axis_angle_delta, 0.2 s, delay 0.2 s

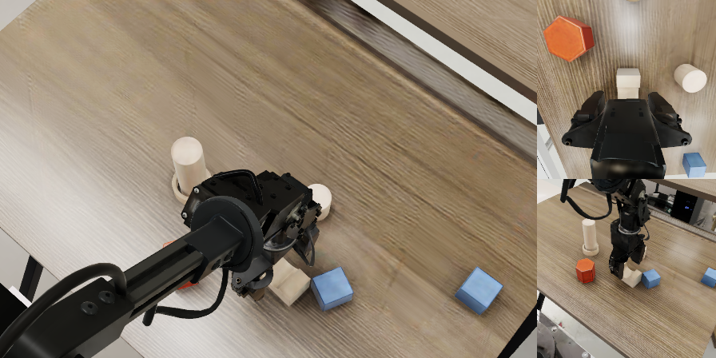R 252 2 45, 1 0 -100, 100 -8 1, 51. Camera 82 -132 751, 30 26 -92, 65 -76 0

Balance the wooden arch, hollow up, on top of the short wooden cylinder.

position: 0.0 -0.1 -1.5; rotation: -0.08 0.89 -0.44 0.3
